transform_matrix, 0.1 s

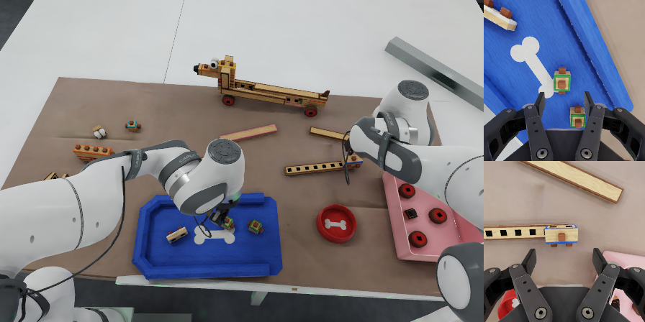R 574 -383 120, 14 -2 -99, 17 -98 4, 81. L 337 47 98, -1 1 -100, 90 -43 -1, 58. Camera 0 -1 975, 51 1 -86, 6 -100 2
right matrix: 0.975 0.169 0.145 0.574 0.173 -0.985 -0.016 -0.383 0.140 0.041 -0.989 0.120; gripper: 0.081
left matrix: 0.432 0.902 -0.006 0.337 0.902 -0.432 0.006 0.047 0.003 -0.008 -1.000 0.098; gripper: 0.058

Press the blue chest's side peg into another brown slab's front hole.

right matrix: 0.984 0.162 0.076 0.585 0.163 -0.987 0.000 -0.377 0.075 0.012 -0.997 0.131
left matrix: 0.433 0.901 -0.006 0.333 0.901 -0.433 0.001 0.049 -0.002 -0.006 -1.000 0.101
